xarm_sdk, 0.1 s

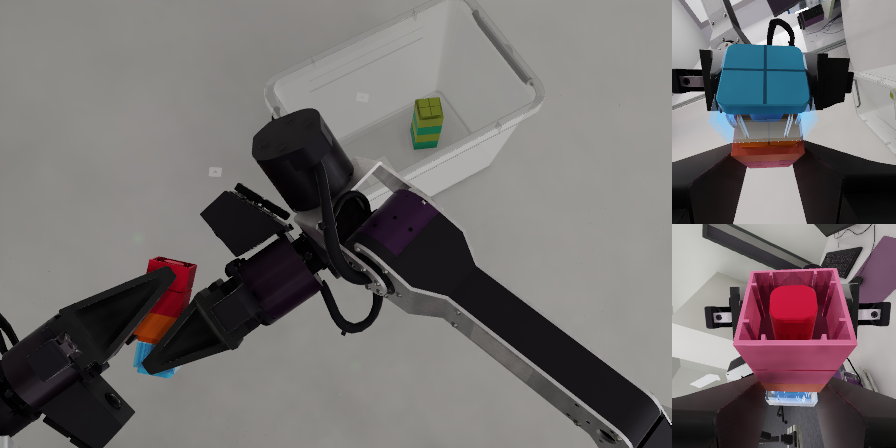R 204 139 344, -47 85 -25, 42 -3 -90, 31. L 260 134 369, 50 -83 26, 43 -2 -90, 31. Camera 49 11 946, 40 -2 -92, -5 -100 0
right.set_servo_cartesian([204.1, 139.3, 344.3, -105.3, -20.2, 34.6])
right.set_gripper_position(297)
left.set_servo_cartesian([259.6, 134.2, 369.4, -74.2, 20.5, -143.4])
left.set_gripper_position(299)

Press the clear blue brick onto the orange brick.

right.set_servo_cartesian([223.9, 138.2, 353.0, -105.2, -22.6, 32.7])
right.set_gripper_position(0)
left.set_servo_cartesian([256.8, 132.2, 365.5, -75.1, 20.3, -144.8])
left.set_gripper_position(0)
